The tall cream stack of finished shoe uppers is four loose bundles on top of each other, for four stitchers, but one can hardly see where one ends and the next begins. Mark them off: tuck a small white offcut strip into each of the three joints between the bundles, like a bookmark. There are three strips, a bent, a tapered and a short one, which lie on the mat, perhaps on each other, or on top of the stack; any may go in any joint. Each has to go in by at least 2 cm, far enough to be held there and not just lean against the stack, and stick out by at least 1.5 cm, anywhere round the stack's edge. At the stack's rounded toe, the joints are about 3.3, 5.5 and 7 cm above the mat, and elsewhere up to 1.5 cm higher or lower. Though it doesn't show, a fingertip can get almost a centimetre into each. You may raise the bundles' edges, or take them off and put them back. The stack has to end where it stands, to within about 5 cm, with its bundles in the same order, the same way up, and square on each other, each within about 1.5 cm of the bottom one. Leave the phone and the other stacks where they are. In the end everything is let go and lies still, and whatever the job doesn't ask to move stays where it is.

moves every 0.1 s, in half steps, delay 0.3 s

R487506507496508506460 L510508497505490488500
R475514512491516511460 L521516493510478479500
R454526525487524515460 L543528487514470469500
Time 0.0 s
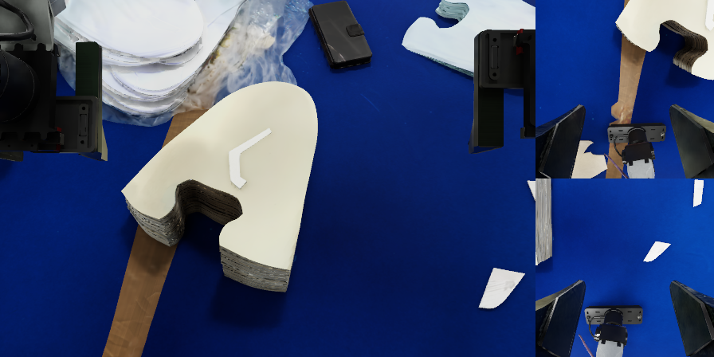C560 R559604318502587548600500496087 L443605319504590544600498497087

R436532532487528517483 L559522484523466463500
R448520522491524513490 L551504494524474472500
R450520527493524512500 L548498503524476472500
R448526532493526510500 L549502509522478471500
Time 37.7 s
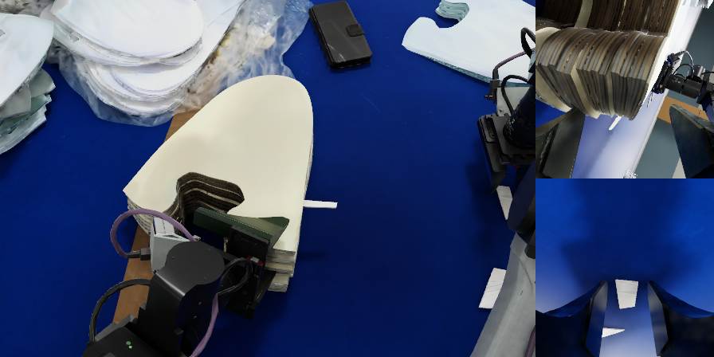C560 R592678345501600502600499500032 L498653312538548579519412543087

R500512500498500502481
R498512500498500502481
R498510500
R498512500
R498512500
R498512500
R500512500
R500510500
R498510500
R498510500
R498498500
R498484500
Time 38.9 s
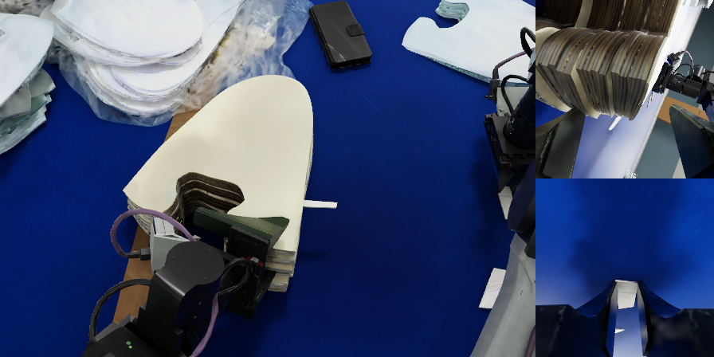C560 R592678345501600502600499500020 L498653312538548579519412543087

R490462495500516502490
R481440491500532502490
R458434477500546502490
R438432468500554502490
R421432458502558500490
R415434460504560498490
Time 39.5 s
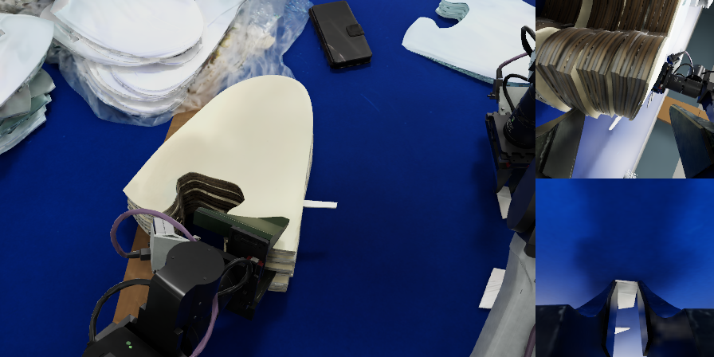C560 R591678345501600500600499492020 L498653312538548579519412543087

R418444466508562497490
R422454474510562495490
R426462475510564495490
R425464479510564495490
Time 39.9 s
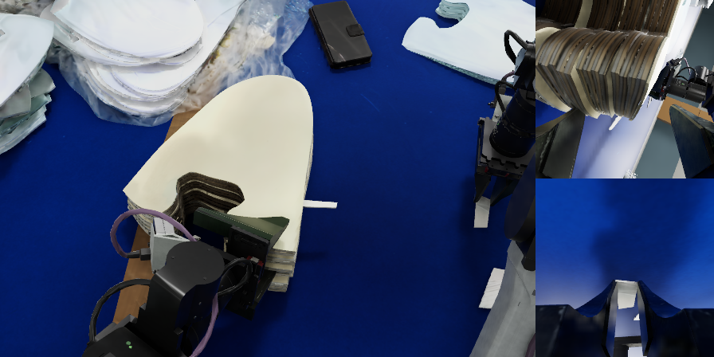C560 R579674338499600495594499467020 L498653312538548579519412543087

R425466479512564495490
R425466479512564495490
R423468479512564495490
R425470479512564495490
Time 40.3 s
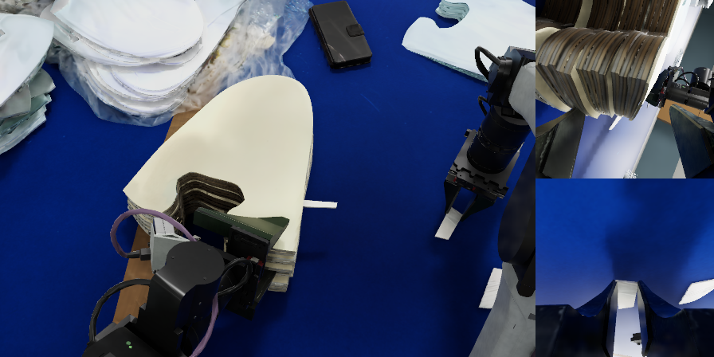C560 R567673332500600494581496442020 L498653312538548579519412543087

R423472479512566497490
R425474477510566497490
R425474479510566497490
R423476477510566499490
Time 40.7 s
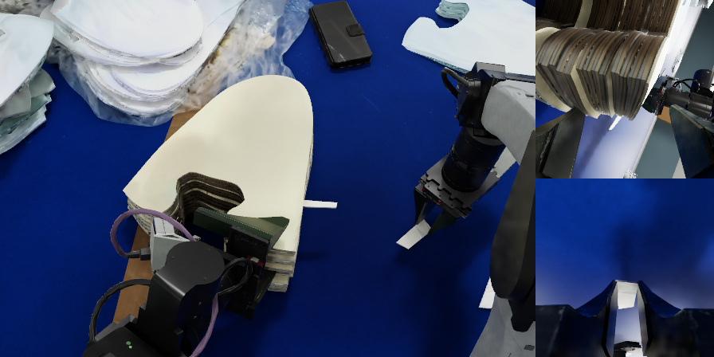C560 R554673326501600494562494421020 L498653312538548579519412543087

R423478477510566499490
R427478479510564499490
R447476488510550501490
R454478493510546501490
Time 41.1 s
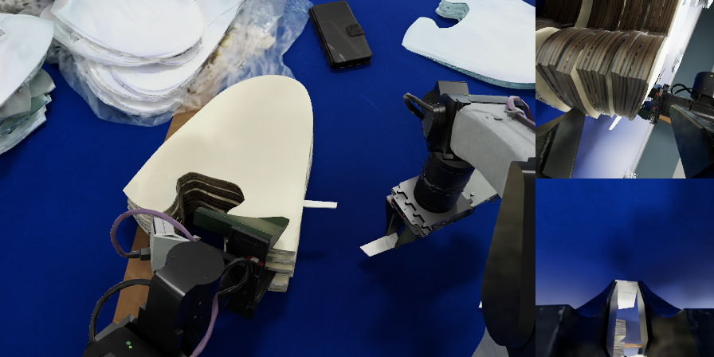C560 R542673321502600493537493407020 L498653312538548579519412543087

R462478493510540501490
R461480489508536503490
R465478491508530503490
R472478494508526503490
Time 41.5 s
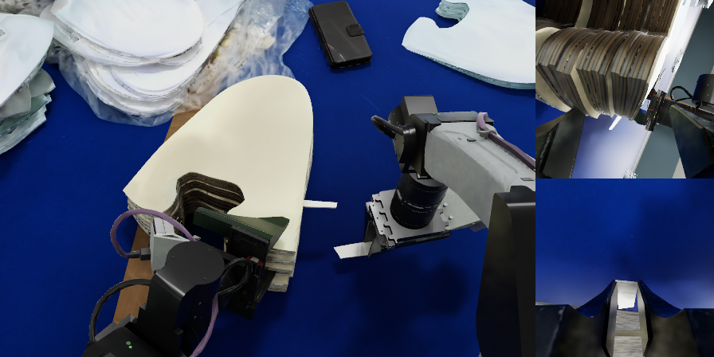C560 R534673318503600494514494401020 L498653312538548579519412543087

R474478494508518503490
R476478496508512505490
R478478496508508505490
R478480498508504505490
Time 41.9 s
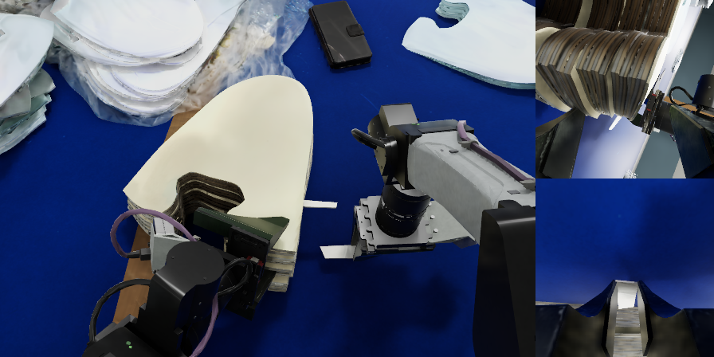C560 R529673317504600494502494400020 L498653312538548579519412543087

R480480497506504504490
R484480497506502504490
R490480495506502504490
R492480495506502504490
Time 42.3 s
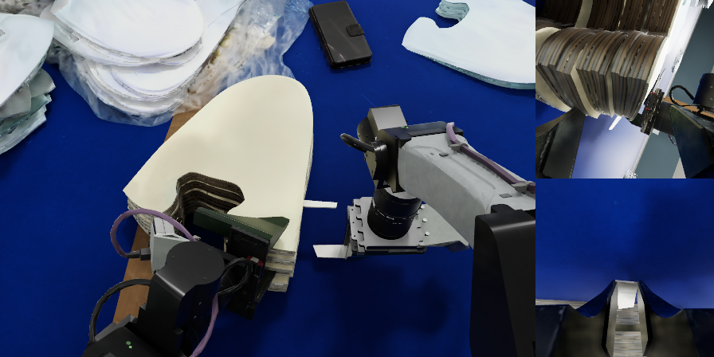C560 R527673317504600495498495400019 L498653312538548579519412543087

R492480495506502504490
R492480495506500504490
R494480496
R496486496
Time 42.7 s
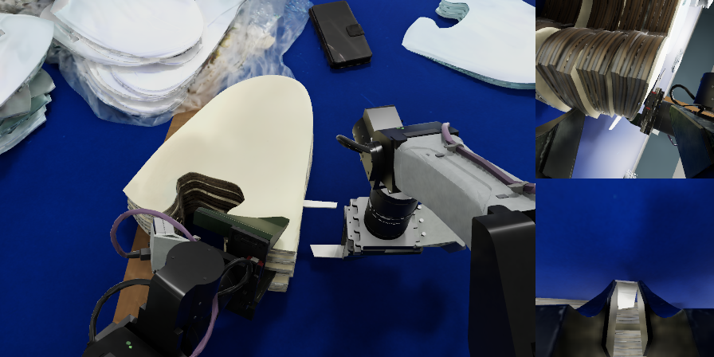C560 R526673317503600495498495400019 L498653312538548579519412543087

R498494496
R500500494
R500502494
R500502494
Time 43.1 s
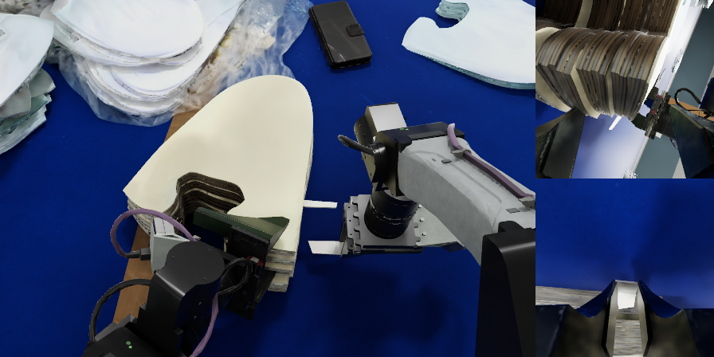C560 R525671317502600498497499400019 L498653312538548579519412543087

R500502496
R500500496
hold
hold
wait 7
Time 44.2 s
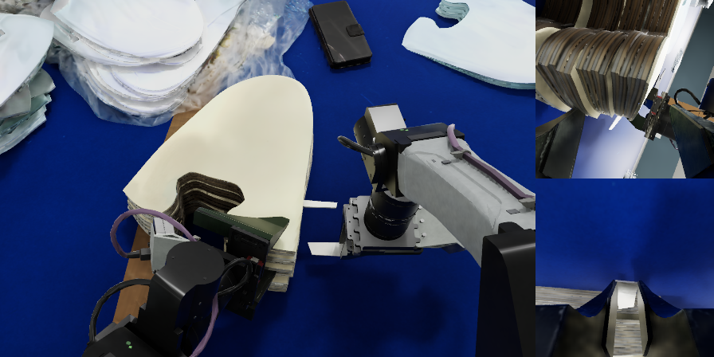C560 R525671317501600498498498400019 L498653312538548579519412543087

hold
L500498500
R500498502 L502494500502500500500
R500496502 L502492500
R500494504502500500490 L502488502504500498500
R500492504 L500484504506500496500
R500492506 L502480506506500496500
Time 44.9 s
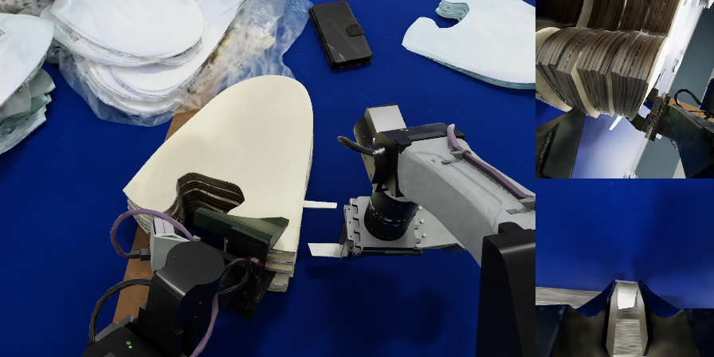C560 R525671316502600497498497400019 L498653312538548579520412544087

R500492506 L502482504506500496500
R499492508 L504484502
R499492508 L504486504
R499492508 L502486504
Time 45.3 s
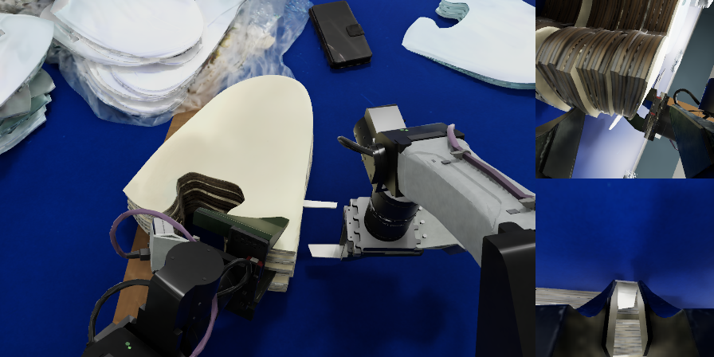C560 R525671316502600497498497400019 L498653312538547579519412543087

R499492508 L502486504
R499492508 L504486502
R499492508 L504488502
R499494508 L504490502
R500496506 L502492504
R500498504 L502492504
L502492504
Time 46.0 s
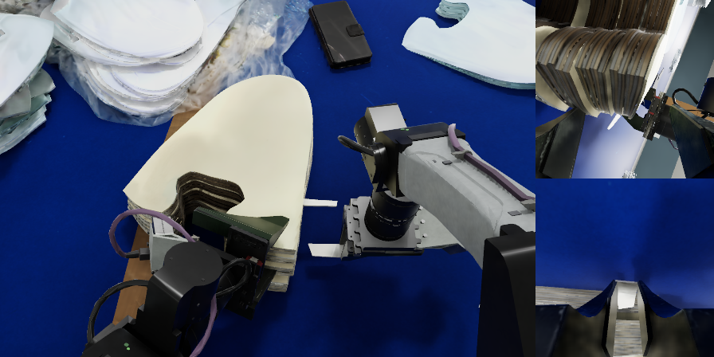C560 R525670316502600497498497400019 L498652312538547580519412543087

L502492502
L502492502
L502494502
L502494502
L502494502
L500496502
L500496502
hold
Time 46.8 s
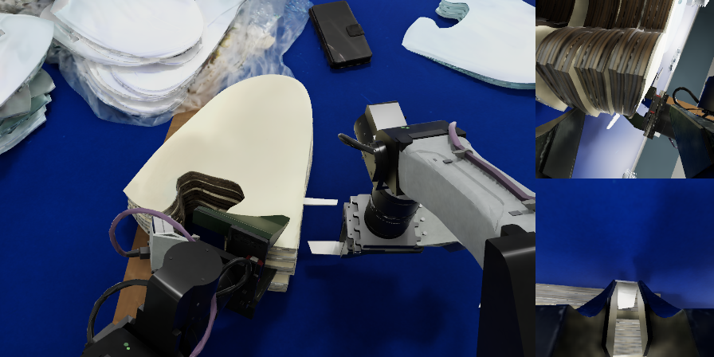C560 R525670317501600498498498400019 L498652312539546580519411542087

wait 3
R494500502502500500490
R486500501
R474500504506500500490
R468500506506502500490
R465500508508504501490
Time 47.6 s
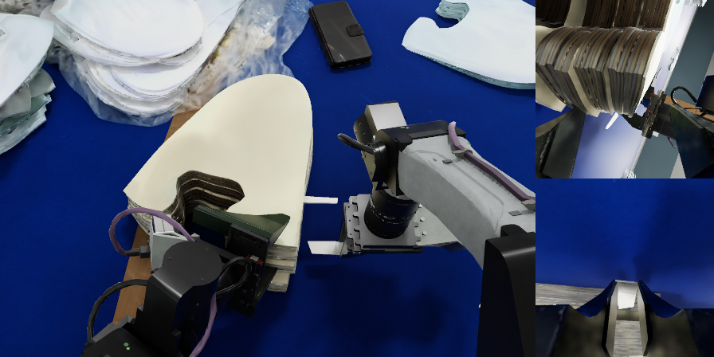C560 R524670317501600498498498400019 L498651312539545580518411541087

R465502512508506503490
R463502513510506503490
R463500515512506503490
R465500518512506503490
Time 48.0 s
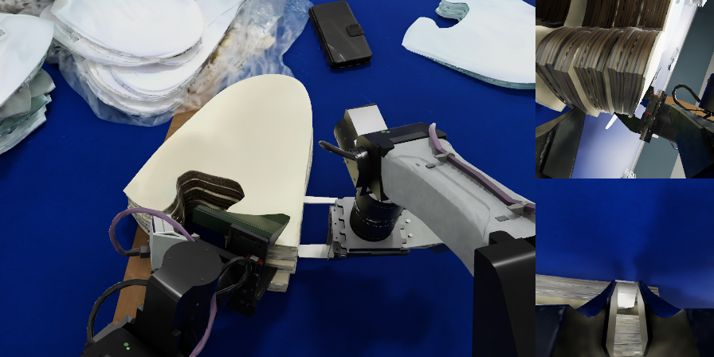C560 R519669316502600498500498400019 L498651312539545580518411541087

R469500518512506503490
R477502518510506503490
R481502517510506503490
R487502517510504503490 L500506500498500502500
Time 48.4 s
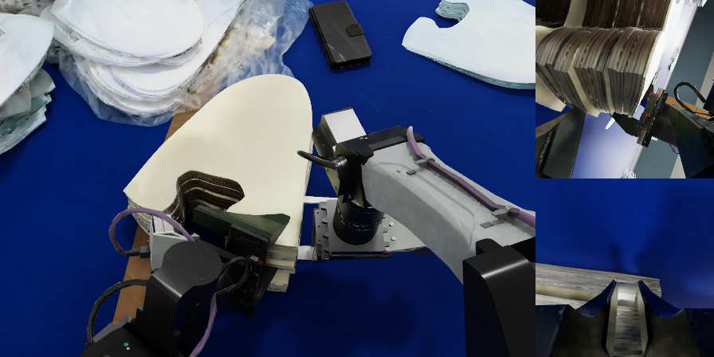C560 R514669315501600500500500400019 L498651312539545580518411541087

R491502517508504503490 L500510500
R495502518508504503490 L500514500496500504500
R497502516508504503490 L498518500494498504500
R497502516508502503490 L496526498492498505500
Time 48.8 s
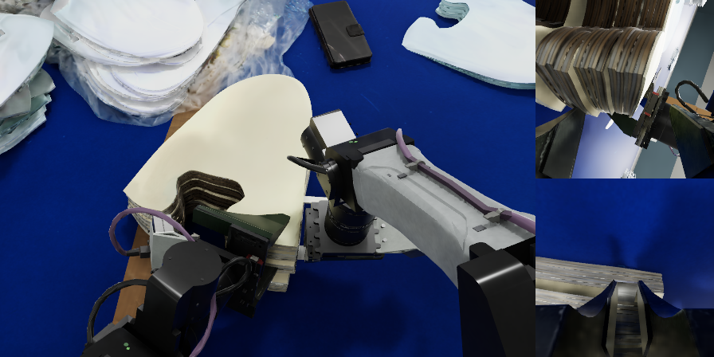C560 R511669315501600501499501400019 L498651312539545580518411541087

R497502516508502503490 L494530496489498507500
R497502512506502502490 L494530496489498507500
R499504508 L492532495487498507500
R502504502 L490538493487498509500
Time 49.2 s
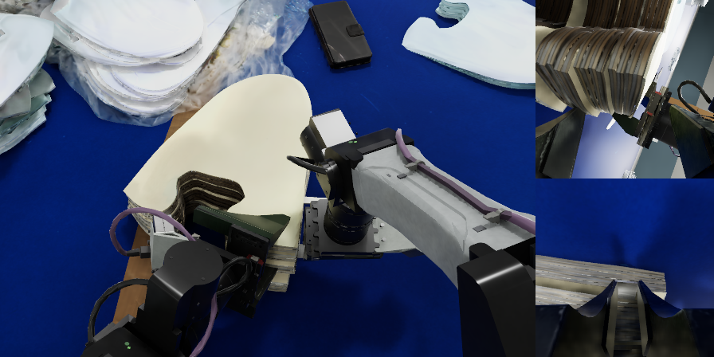C560 R511669316500600502498502400019 L498652312539546580519411542087

R502504498 L491538491485498509500
R502504494 L493536489487500509500
R502504494 L493534491487500509500
R502504494498500498514 L493534491487498509500
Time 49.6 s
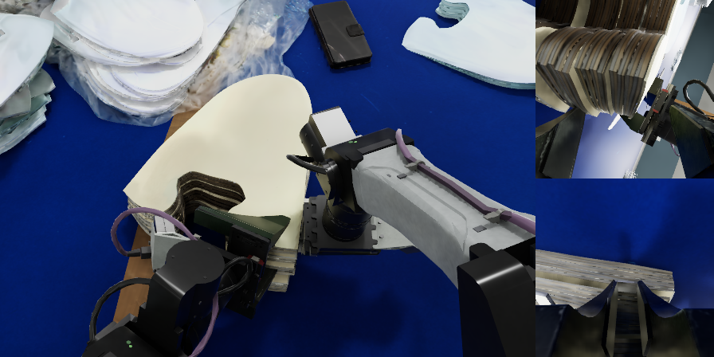C560 R510669318499600505498505400019 L498653312538547579520412543087

R502504494498500498514 L493534489487500509500
R502502496498500500512 L489542485485500509500
R502500496 L485550483483498511500
L489548483485500511500
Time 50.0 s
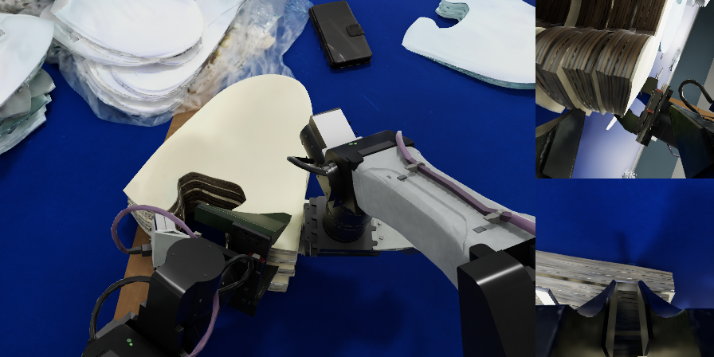C560 R510669318499600506497506400026 L499651313539546580519411542087

R500500496 L489544483485500509500
R500500496 L487538485487498507500
R500500496 L491528487492500505500
R500500496 L495520490494500504500
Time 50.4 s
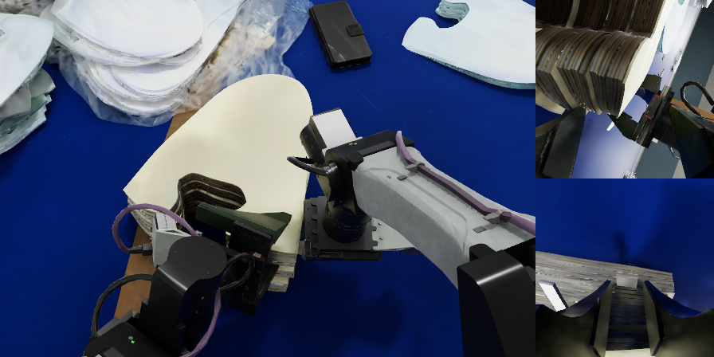C560 R510669318499600506497506400032 L499652313538547579520412543087

R500500496 L496508496
R498500496
R498500496
R498500496
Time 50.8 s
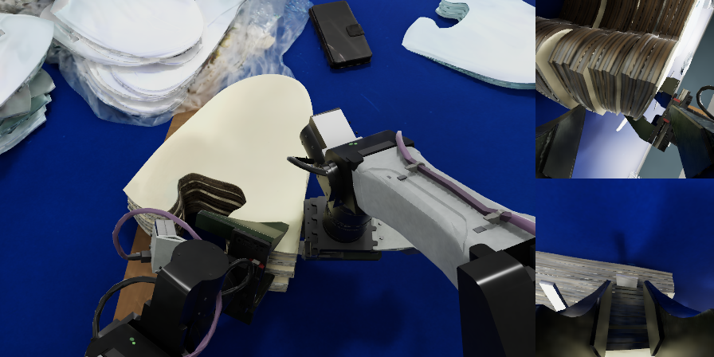C560 R510669318499600506497506400032 L497657311536552577523415547087

hold
R500500496
hold
hold
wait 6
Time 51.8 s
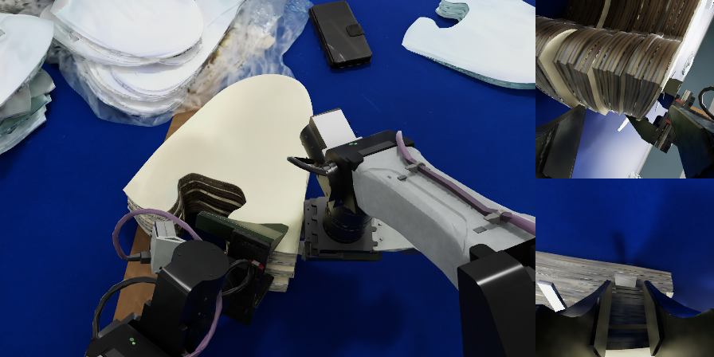C560 R510669317499600505497505400032 L497657311536553577523415548087

hold
R506492502502500500500
R510482507506500500500
R528476508506500500500
R543476511506500498500
R570480509
R584482504
R562490498498496496500
R548492495496480494524 L500494500502500498500
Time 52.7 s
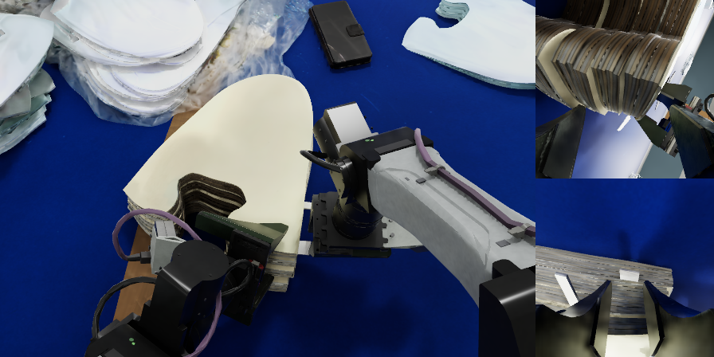C560 R514665318498600508496508400032 L497657311536553577523415548087

R537494493496464494524 L502488500504500498500
R557492494496456494515 L502482500506500496500
R576490499498454494500 L500480502508500495500
R588490500500454494500 L498482502506500496500
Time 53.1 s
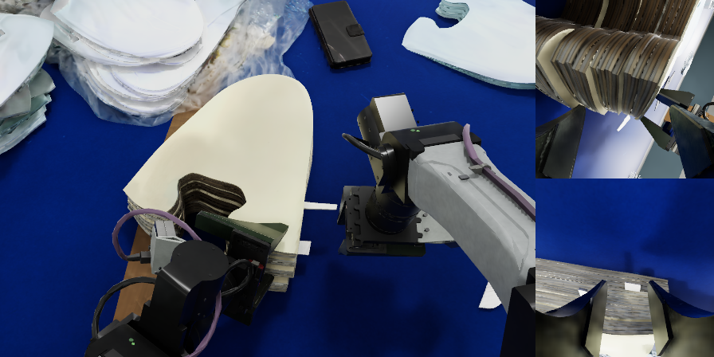C560 R524663318499600507498507400048 L497656311536552577523415547087

R590494498500454494500 L500484502506500496500
R588496498500456494500 L502482502506500496500
R590498498500458496500 L502484500504500496500
R592500498500458496500 L502484502504500496500
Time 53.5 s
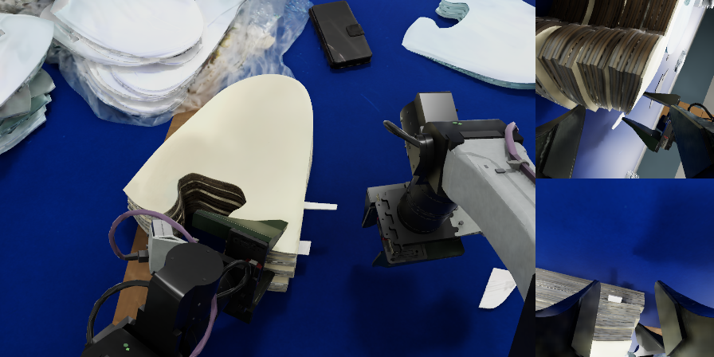C560 R535663316500600505516505401056 L497653311538549579520413544087

R590504498500460496500 L500486502504500496500
R590508496498458496500 L500492502
R592508496498458496500 L502496500
R594508499498458496500
